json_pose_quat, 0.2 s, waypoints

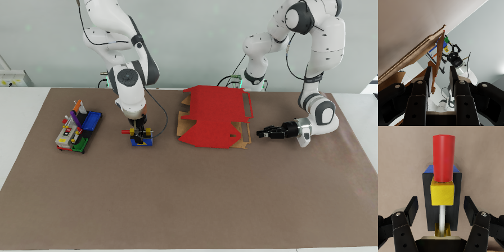R 488 -220 53, 0 0 -100, -100 -2 0, 72. L 476 328 52, 9 -99 -14, 78 -1 62, 26. Camera 1059 -56 891, -60 5 -80, 3 100 4
{"right": {"position": [0.488, -0.220, 0.053], "rotation": [0.001, 0.714, -0.700, -0.001], "gripper": 0.072}, "left": {"position": [0.476, 0.328, 0.052], "rotation": [0.605, 0.665, 0.356, -0.255], "gripper": 0.026}}

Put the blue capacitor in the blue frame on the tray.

{"right": {"position": [0.488, -0.220, 0.054], "rotation": [0.002, 0.714, -0.700, -0.001], "gripper": 0.032}, "left": {"gripper": 0.027}}
